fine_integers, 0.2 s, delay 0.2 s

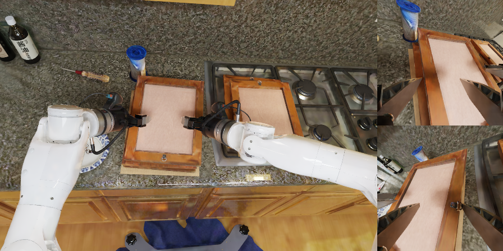R 614 52 118, 65 41 -64, 16 -90 -42, 85. L 639 243 111, 52 -54 -66, -43 -83 35, 85. Camera 151 199 878, 50 -14 -86, -10 -99 11
61437,5207,11782,-24941,56,-9808,8540,63950,24345,11092,24478,-3986,8972,8540

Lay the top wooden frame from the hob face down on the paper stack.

61113,7507,9086,-24667,-194,-9770,8459,63881,24192,8310,24240,-4077,8876,8539
